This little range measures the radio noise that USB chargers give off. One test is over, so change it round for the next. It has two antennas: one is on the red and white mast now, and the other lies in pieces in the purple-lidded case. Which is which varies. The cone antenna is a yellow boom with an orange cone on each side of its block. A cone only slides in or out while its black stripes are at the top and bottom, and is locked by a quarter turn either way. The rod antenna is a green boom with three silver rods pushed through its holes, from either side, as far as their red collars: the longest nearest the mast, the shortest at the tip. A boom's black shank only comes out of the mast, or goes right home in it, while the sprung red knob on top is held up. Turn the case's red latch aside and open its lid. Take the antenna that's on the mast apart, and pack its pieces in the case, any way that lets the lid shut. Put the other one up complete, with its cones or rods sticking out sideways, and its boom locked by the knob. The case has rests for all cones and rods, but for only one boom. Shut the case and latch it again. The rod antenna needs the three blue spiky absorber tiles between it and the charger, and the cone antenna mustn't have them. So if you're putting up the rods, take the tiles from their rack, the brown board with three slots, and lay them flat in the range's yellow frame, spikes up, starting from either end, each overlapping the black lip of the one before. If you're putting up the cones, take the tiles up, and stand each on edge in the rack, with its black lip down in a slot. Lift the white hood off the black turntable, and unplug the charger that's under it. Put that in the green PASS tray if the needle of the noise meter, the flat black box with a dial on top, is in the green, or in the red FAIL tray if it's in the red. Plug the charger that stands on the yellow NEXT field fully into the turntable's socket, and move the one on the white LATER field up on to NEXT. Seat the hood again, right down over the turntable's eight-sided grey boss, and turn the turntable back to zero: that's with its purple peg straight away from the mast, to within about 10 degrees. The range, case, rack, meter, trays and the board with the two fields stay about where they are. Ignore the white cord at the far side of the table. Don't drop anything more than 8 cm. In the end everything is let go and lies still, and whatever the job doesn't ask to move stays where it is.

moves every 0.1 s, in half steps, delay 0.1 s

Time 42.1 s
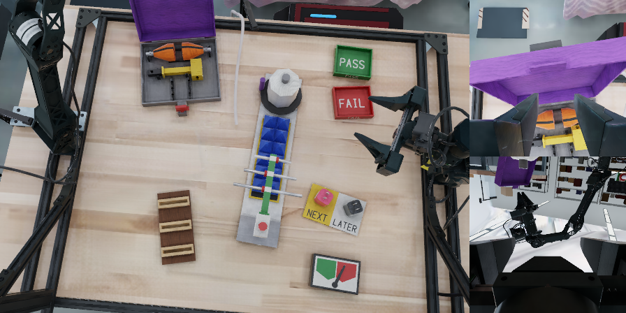C574 R568690328408496538462508408080 L466688404496593537599508489033

L513550463484554518500
L510554460482558517500
L510554457482560517500
L508554456484560516500
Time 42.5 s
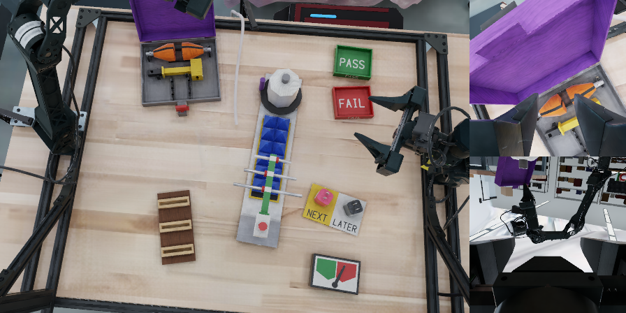C574 R568690328408496538462508408080 L468696398497596528589515457033

L505550456485558514500
L501546459486554512500
L500540465487546511500
L501532468489538507500
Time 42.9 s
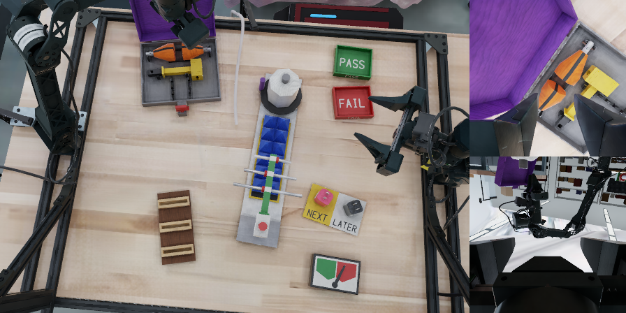C574 R568690328408496538462508408080 L468707389498599517560515421033

L498524476491528504500
L499514486495518501500
L500506496499508502500
hold
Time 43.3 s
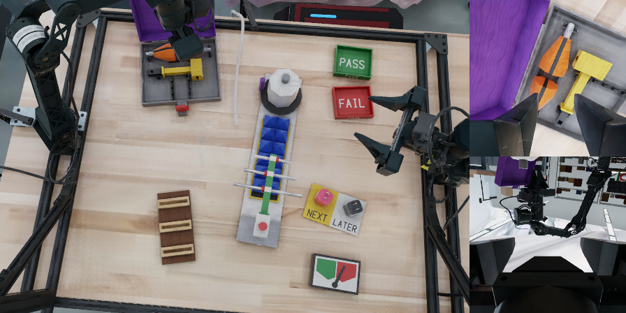C574 R568690328408496538462508408080 L469711385498599511545511411033

hold
hold
hold
L499510495497506501500
L498538480493522503500
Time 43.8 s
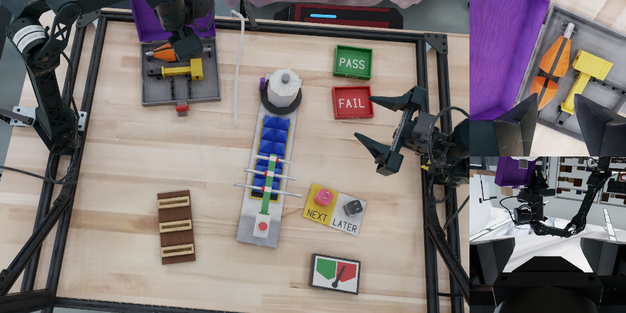C574 R568690328408496538462508408080 L468712385498599512544511411033

L494570464488540504500
L489586452485550505500
L486578454486548503500
L487552467491534504500
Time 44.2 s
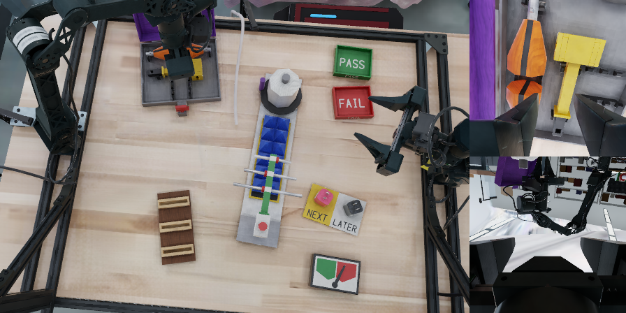C574 R568690328408496538462508408080 L467723379497600505523505403033

L495522485496514500500
L499504497
hold
hold
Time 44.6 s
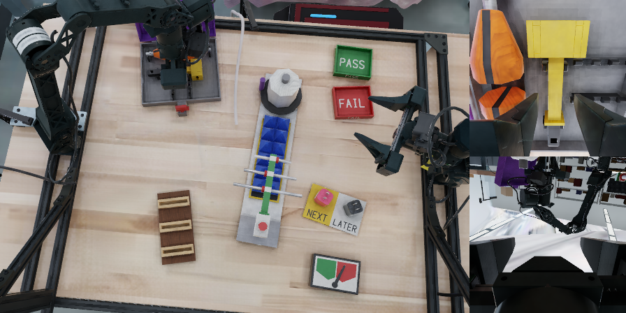C574 R568690328408496538462508408080 L465730375497600501508501400033

hold
L500504500
L502508501
L500510500
L500510500
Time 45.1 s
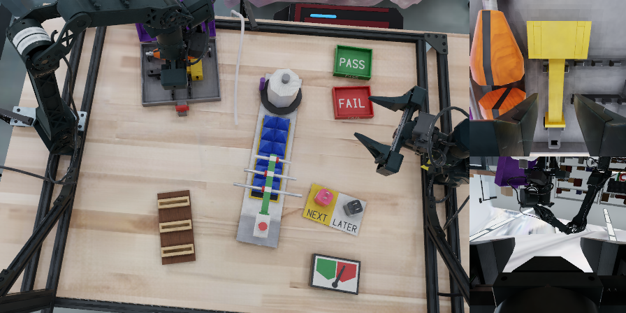C574 R568690328408496538462508408080 L465730375498600501508501400033

L500510500
L500512500
L500512500
L500510500
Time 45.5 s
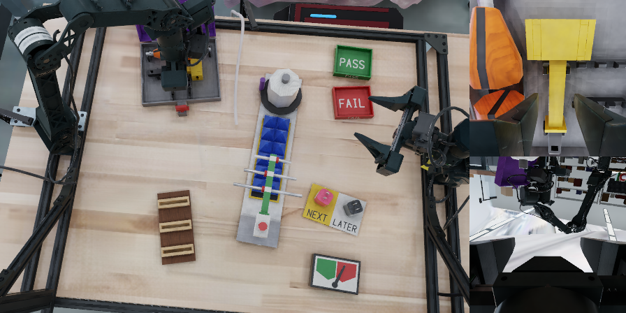C574 R568690328408496538462508408080 L465732375498600501508501400033

L500510500
L500510500
L500510500
L500510500
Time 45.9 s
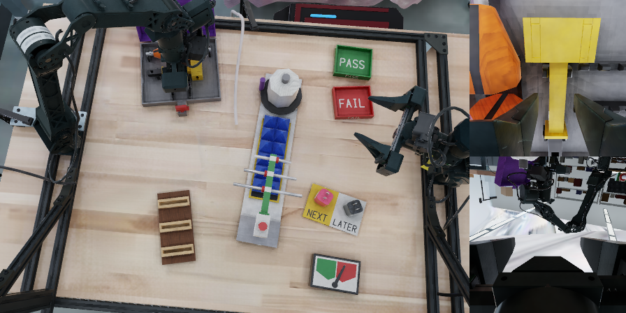C574 R568690328408496538462508408080 L465734375498600501508501400033

L498506499501500503468
L498502499501500503468
L500500500500500500480
L500502500500500500488
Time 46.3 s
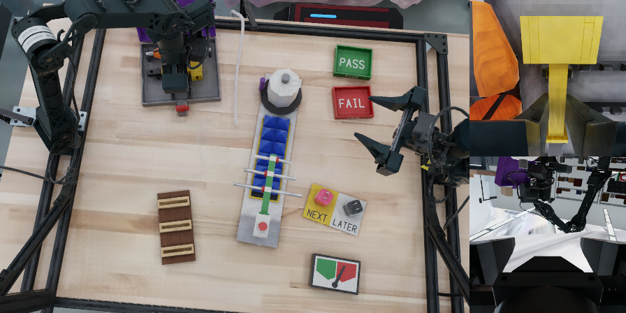C574 R568690328408496538462508408080 L465735375497600501508501400014

L500502500500500500488
L500502500500500500488
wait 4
L498470499
L498440499
L500452500
L502482501
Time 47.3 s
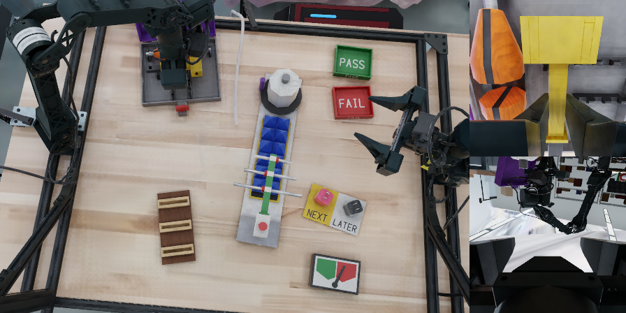C574 R568690328408496538462508408080 L465729375497600501508501400014

hold
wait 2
L507494492
L525480466501496498490
L544464435501492498490
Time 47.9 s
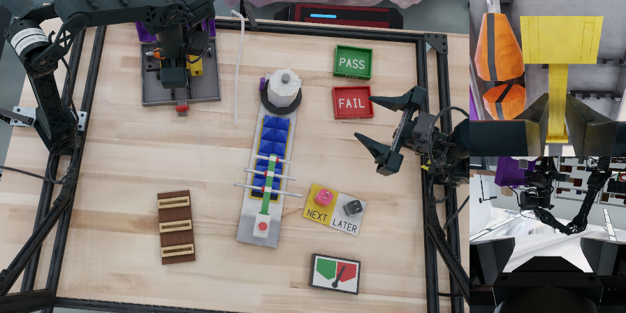C574 R568690328408496538462508408080 L466727374497600501508502400014

L553450413500490496490
L548446405500490496490
L535454414499490497490
L522470443499492497490
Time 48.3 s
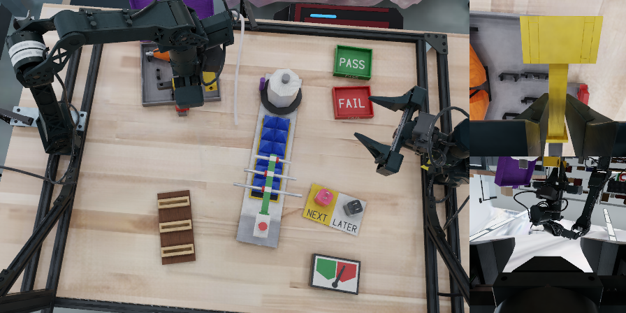C574 R568690328408496538462508408080 L476718357498600502515503401014

L507486476
L500496496
hold
hold
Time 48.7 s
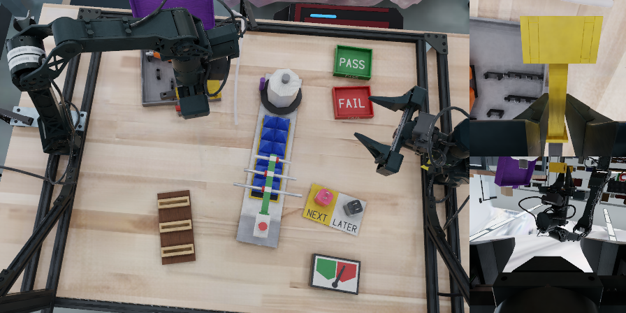C574 R568690328408496538462508408080 L477715352499600502518502402014

hold
L506508490
L515528460498498499490
L523552427498492499490
L521570403498488499490
L515570394499490497490
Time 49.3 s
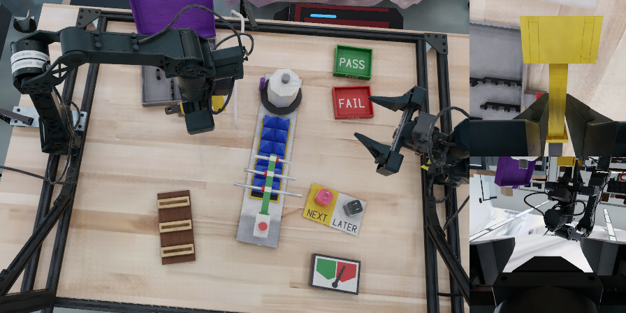C574 R568690328408496538462508408080 L480722342500600502521502402014

L505560407499492497490
L500540437498494499490
L498518476
L500504496
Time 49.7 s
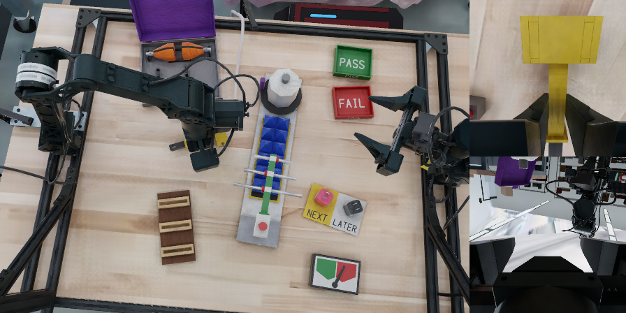C574 R568690328408496538462508408080 L481732326501600502526502403014

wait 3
L499504502
L498508499
L498512499
L498512499
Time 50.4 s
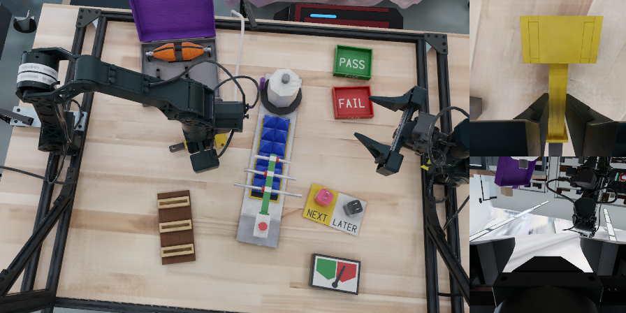C574 R568690328408496538462508408080 L481733326500600502526502404014

L500510500
L500510500
L500510500
L498510499
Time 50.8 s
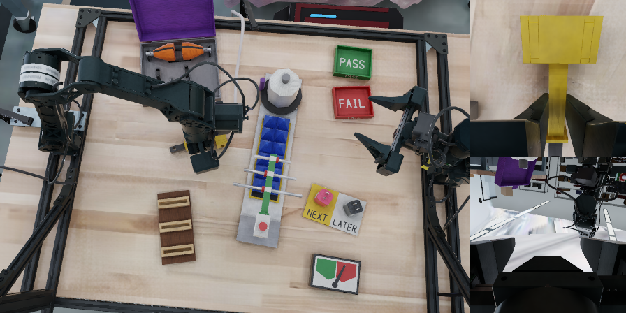C574 R568690328408496538462508408080 L481735326500600502526502404014

L498508499
L501504498
hold
hold
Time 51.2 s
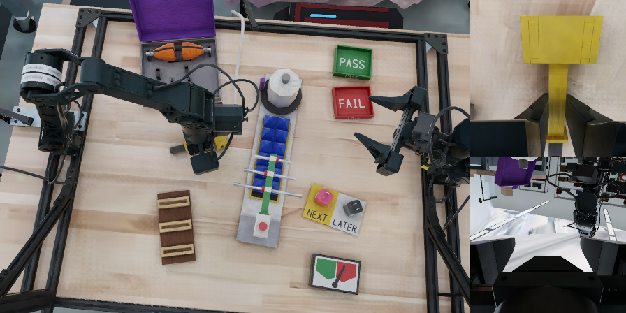C574 R568690328408496538462508408080 L481736326500600502526502403014

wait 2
L500500500498500499514
L499500502498500499514
L497472501500500500511
L497442501
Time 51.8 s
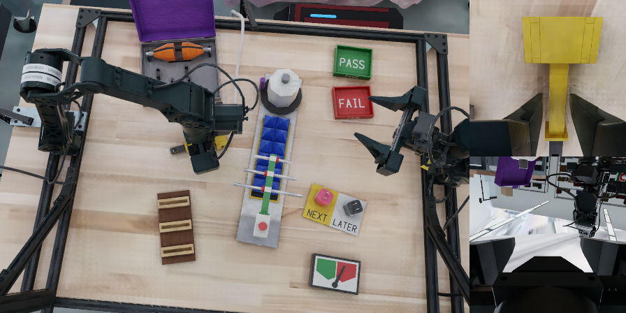C574 R568690328408496538462508408080 L481736326501600501526501404025

L500446500
L498468499
L498488499
L500494500
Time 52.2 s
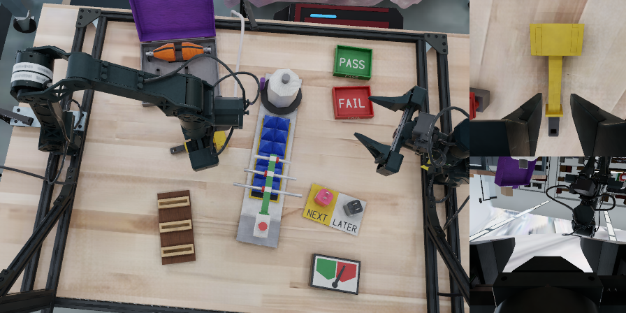C574 R568690328408496538462508408080 L481727326501600502526501403026

hold
hold
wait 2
L511494497500504496500
L543476491499510486500
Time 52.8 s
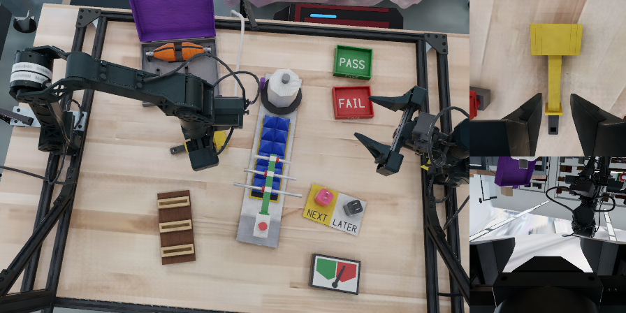C574 R568690328408496538462508408080 L481727326501600502526501403026

L583452482499518474500
L614428470498526464500
L626408461500530458500
L621400458501530456500
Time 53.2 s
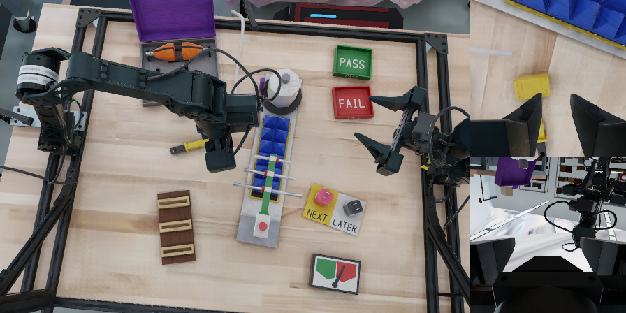C574 R568690328408496538462508408080 L495719323517599500515498401026

L604402460503528460500
L577418465503522467500
L547446477502514478500
L520480491501506491500
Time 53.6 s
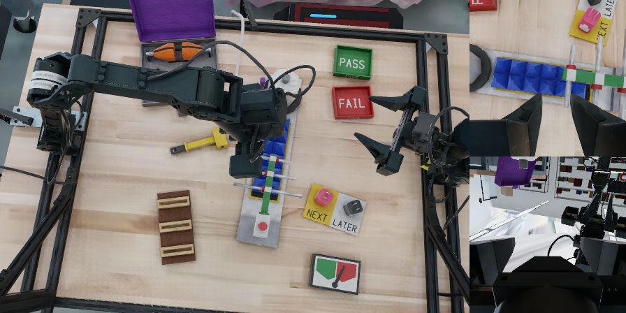C574 R568690328408496538462508408080 L518699315544590495494498400026

L505498499
hold
hold
hold
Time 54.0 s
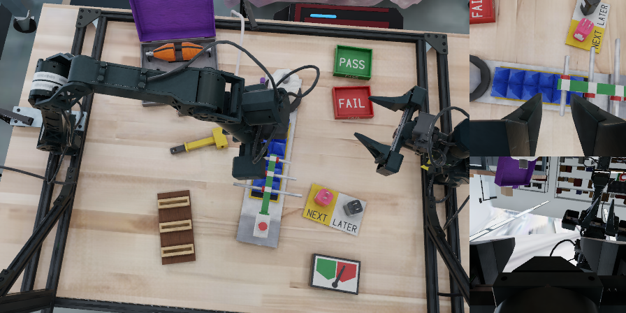C574 R568690328408496538462508408080 L520698314546589494492498400026

hold
L508504495499502497500
L523516488501506491500
L540530480503510483500
L548536475503514479500
L542532476502512480500
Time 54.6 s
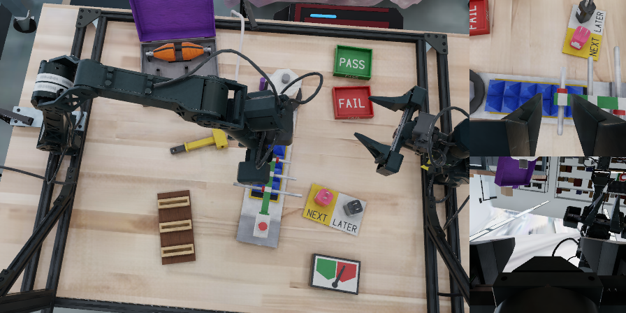C574 R568690328408496538462508408080 L524701312551586493489499401026

L528520484501508487500
L511508493501504494500
L502502497
hold
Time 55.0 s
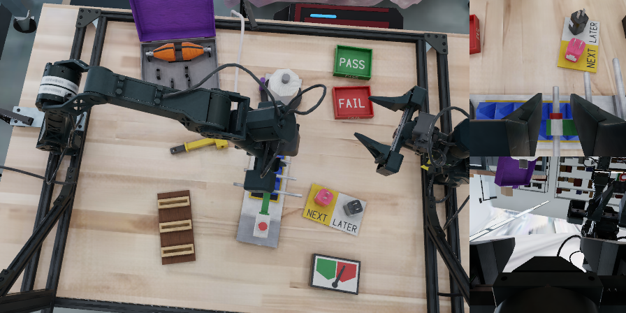C574 R568690328408496538462508408080 L530706308559580491482501402026

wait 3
L502504501
L504506500
L505510499
L505510499
L505510499
